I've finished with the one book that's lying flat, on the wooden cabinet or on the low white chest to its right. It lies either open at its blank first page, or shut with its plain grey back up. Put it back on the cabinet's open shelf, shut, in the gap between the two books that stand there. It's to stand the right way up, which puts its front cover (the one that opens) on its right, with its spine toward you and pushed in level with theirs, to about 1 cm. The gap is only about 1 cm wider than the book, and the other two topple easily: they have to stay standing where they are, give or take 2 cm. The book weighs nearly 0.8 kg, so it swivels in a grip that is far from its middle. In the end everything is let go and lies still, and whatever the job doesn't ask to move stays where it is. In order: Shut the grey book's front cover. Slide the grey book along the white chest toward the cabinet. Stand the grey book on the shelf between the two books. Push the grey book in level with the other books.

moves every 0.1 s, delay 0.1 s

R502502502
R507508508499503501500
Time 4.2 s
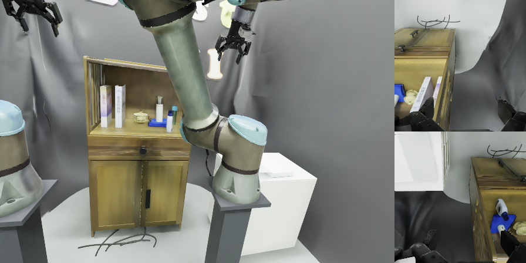C516 R528479473489587548403501476088 L352479433490587548402501478088

R515517517497506501500
R522529526495511502500
R527539533494513503500
R531550538493517503500
R534560541493519503500
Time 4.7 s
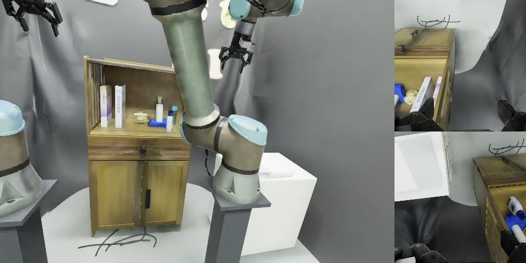C516 R540494487495590543400496496088 L352479433490587548402501478088

R533571542492522503500
R532580541493524503500
R529588538493526502500
R526594532493527501500
R521599525494527500500
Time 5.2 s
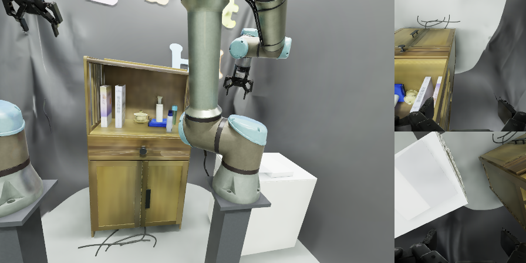C516 R552527503505594534405494530088 L352479433490587548402501478088

R516601517495528499500
R511602509496528498500
R507599500497529498500
R503594492498528497500
R500588484500527497500
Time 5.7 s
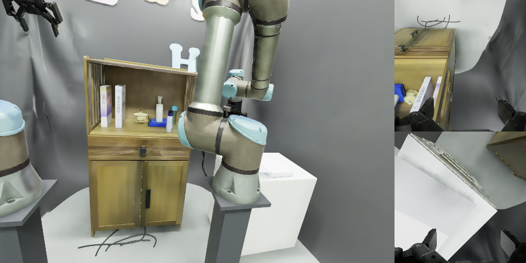C516 R558572506520595523427499569088 L352479433490587548402501478088

R498580478500525496500
R497571473501523496500
R496560472502521495500
R496551471503518495500
R497541473503515496500
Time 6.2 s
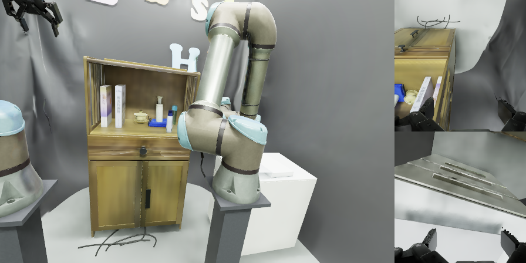C516 R556603495533593516456501590088 L352479433490587548402501478088

R497532476502512497500
R498522482501510498500
R498513489501506498500
R499506495
R499502498
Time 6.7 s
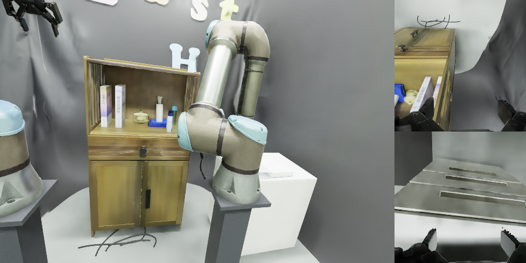C516 R555612488539591513468500595088 L352479433490587548402501478088

hold
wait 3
R503503501501500496500
R506506502502500493500
R510509503504500488500
R512510504505500487500
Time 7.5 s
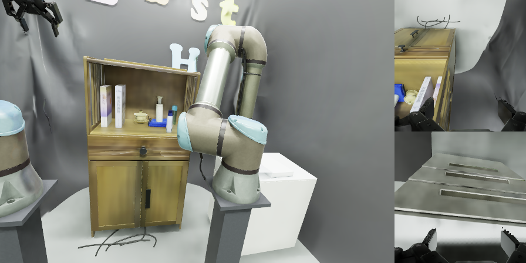C516 R558614489548587516468500595088 L352479433490587548402501478088

R512510504505500486500
R513507505504500489500
R514504506503500491500
R516503506503500492500
R516503506502500491500
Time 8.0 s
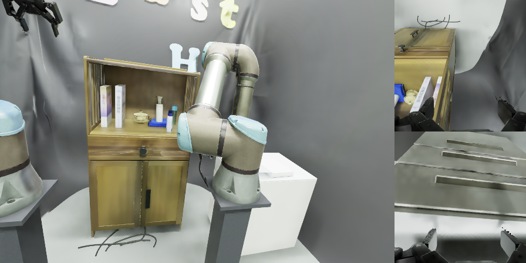C516 R563616491560577520468500595088 L352479433490587548402501478088

R513503504502500493500
R513500505502500494500
R513497505502500496500
R517495506502500495500
R516495505501500495500
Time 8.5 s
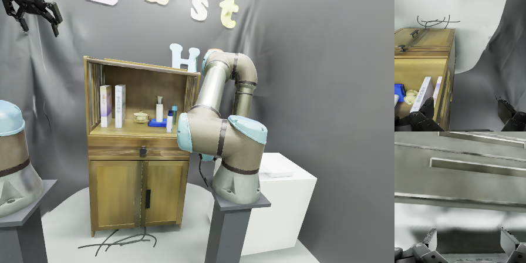C516 R569616493567571523468500595088 L352479433490587548402501478088

R515497504501500495500
R510492503501500497500
R508488502
R506484502
R506484502
